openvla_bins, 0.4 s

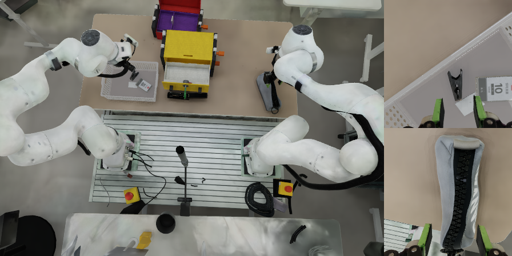R 412 -222 1117, 3 38 92, 98 -20 5, 55. L -327 -315 1152, 13 5 99, 83 55 -13, 36. Camera 1164, 0 -22 -98

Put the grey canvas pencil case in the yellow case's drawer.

128 133 149 128 128 128 170 128 128 128 128 128 128 113
